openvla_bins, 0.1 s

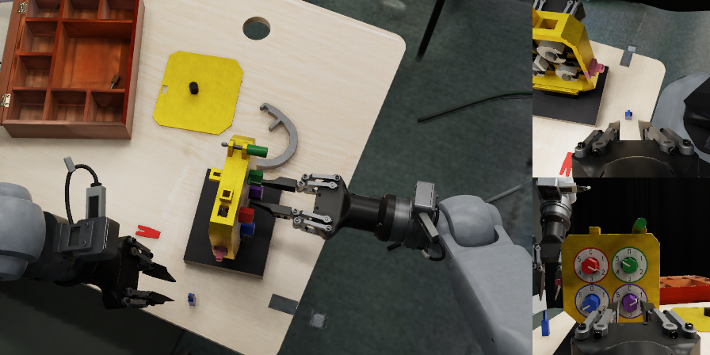R -8 23 1004, -98 -18 7, 20 -90 38, 31. L -134 154 960, 50 34 80, -2 92 -38, 27. Camera 1015, 0 -39 -92

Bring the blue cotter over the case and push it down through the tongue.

128 128 128 128 128 128 91 129 128 129 128 128 128 79
